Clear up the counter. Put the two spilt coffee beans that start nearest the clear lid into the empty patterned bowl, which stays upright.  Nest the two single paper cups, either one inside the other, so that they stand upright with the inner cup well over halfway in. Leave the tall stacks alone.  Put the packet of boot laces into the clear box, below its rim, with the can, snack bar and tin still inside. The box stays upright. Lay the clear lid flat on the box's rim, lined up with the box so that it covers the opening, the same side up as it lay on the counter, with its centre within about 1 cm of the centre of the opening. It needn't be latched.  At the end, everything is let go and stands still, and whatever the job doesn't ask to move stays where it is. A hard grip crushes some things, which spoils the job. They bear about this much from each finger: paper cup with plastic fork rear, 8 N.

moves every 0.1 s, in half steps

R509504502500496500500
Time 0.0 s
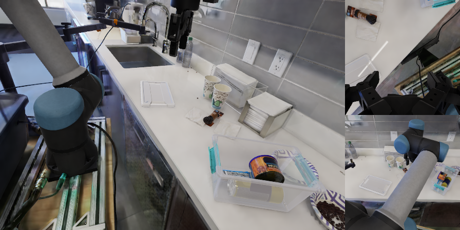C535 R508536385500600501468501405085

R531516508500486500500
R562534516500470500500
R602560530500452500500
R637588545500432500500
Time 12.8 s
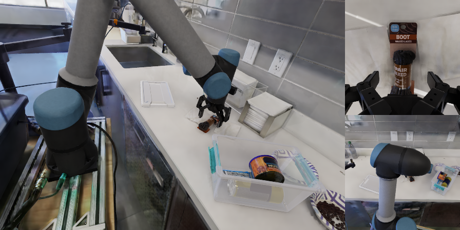C535 R554613408500600500577500436085

hold
hold
hold
hold
R500498500500500500460
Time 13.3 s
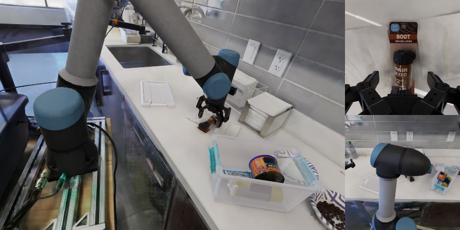C535 R554614408500600500577500436085

R500498500500500500460
R500498500500500500460
hold
R500498500499500498460
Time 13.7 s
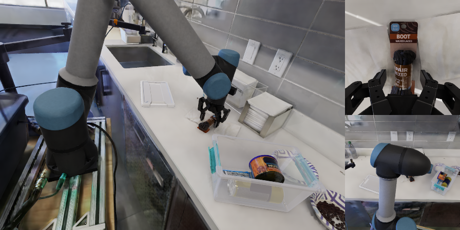C535 R554614408500600500577500436053

R502498499501500498460
R502498499501500498460
R502496499500500500460
R502498499500500500461
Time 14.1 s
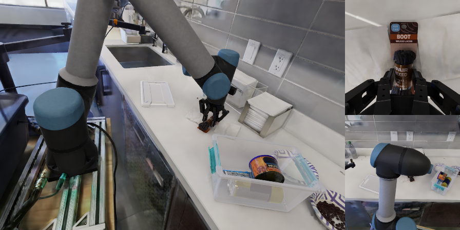C535 R554614408500600500577500436032

R500498500500500500468
R503472495500500500469
R503446489500500500469
R510414462503510495490
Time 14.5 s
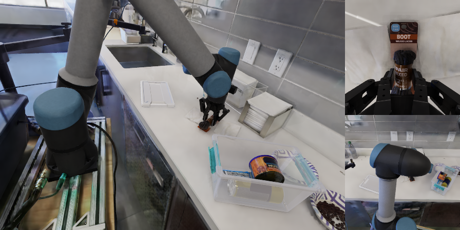C535 R554611407500600500577500436031

R518390437506522492490
R524378415509532487490
R528370397510540485490
R529368388510544483490
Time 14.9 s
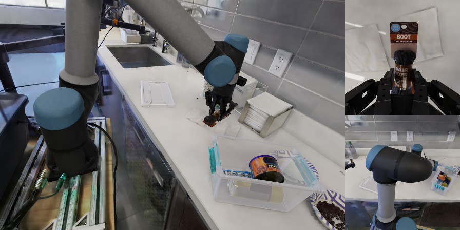C535 R557597398505600503569499427031

R530368382512548482490
R529368380512548482490
R529368380512548482490
R528380391510544485490
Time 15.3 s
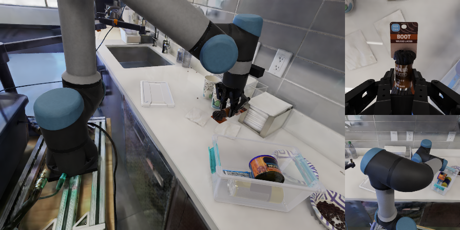C535 R560581384513599506553498415031

R525392402510540485490
R518422429508528490490
R513450455504518493490
R508472475503510495490
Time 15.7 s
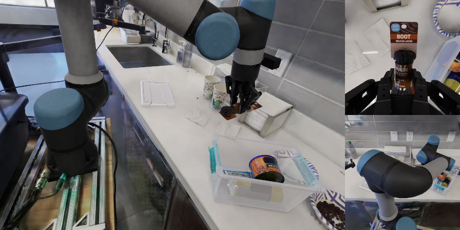C535 R563571374519598507541499409031

R503486489
R503492495
R501496498
hold
